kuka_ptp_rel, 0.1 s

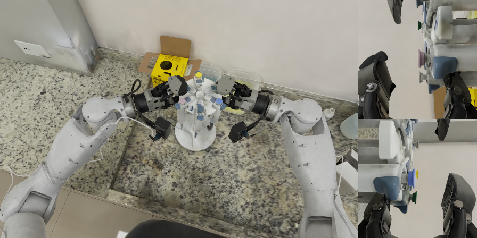R joints -16 -67 39 -54 -128 -10 -63, 571 -1 292, 9 100 -2, 1 2 100, 71. L joints 51 -52 -66 -98 132 -20 29, 543 94 293, 55 -83 -2, -2 1 -100, 70. Camera 184 11 911, 40 11 -91, 26 -97 0

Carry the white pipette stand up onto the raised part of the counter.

R: PTP_REL {A1 0.23, A2 0.05, A3 0.09, A4 -0.17, A5 0.11, A6 -0.30, A7 0.08}
R: GRIP(69.8)
L: PTP_REL {A1 -0.31, A2 0.02, A3 -0.14, A4 -0.23, A5 -0.20, A6 -0.48, A7 -0.17}
